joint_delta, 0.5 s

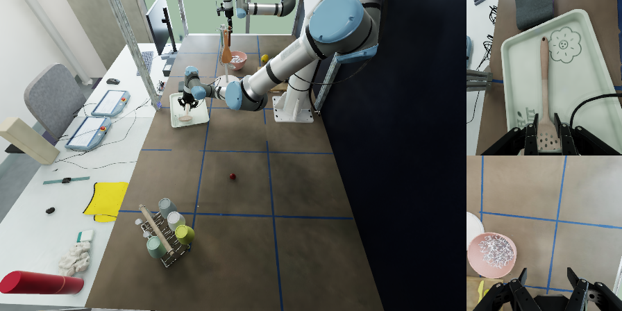R joints 87 -91 103 -105 135 -5, 455 -757 220, -10 1 -100, 9 -100 -2, 88. L joints -44 -159 -34 -128 -107 25, 747 60 50, 28 -6 -96, -96 -5 -28, 35. Camera 388 1139 999, 2 -58 -81, -100 -2 -1

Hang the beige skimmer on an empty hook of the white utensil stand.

L502476564460498498497
